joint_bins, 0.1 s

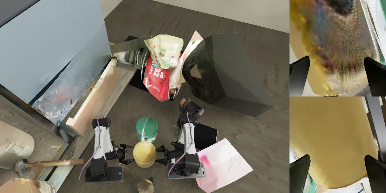R joints -11 193 69 1 -60 79, 140 -90 106, -11 90 -42, -92 7 40, 87. L joints 6 191 50 62 53 -76, 162 88 111, 19 -78 -59, 93 -5 37, 87. Camera -100 -9 1383, 52 -1 -86, -4 -100 -2

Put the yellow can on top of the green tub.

128 128 130 124 128 126 255 128 128 128 128 128 129 255
